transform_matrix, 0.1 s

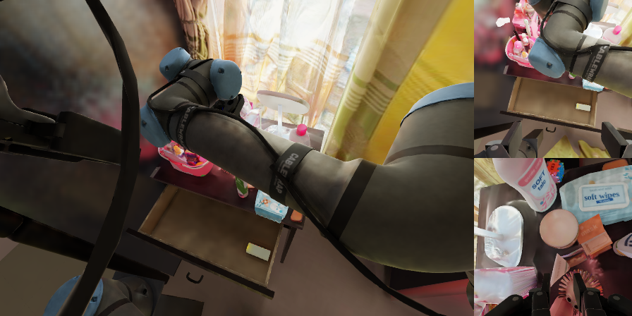R 510 142 163, 11 -38 -92, -95 24 -21, 30. L 174 211 512, 42 -1 -91, -2 -100 0, 88. Camera 57 11 696, 56 18 -81, 18 -98 -10
right matrix: -0.304 -0.946 0.109 0.510 -0.893 0.244 -0.378 0.142 0.331 -0.212 -0.920 0.163; gripper: 0.030
left matrix: 0.905 -0.020 0.424 0.174 -0.017 -1.000 -0.011 0.211 0.424 0.003 -0.906 0.512; gripper: 0.088

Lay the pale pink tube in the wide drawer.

right matrix: -0.315 -0.942 0.115 0.525 -0.894 0.254 -0.370 0.136 0.319 -0.220 -0.922 0.171
left matrix: 0.906 -0.021 0.424 0.174 -0.018 -1.000 -0.011 0.211 0.424 0.003 -0.906 0.512
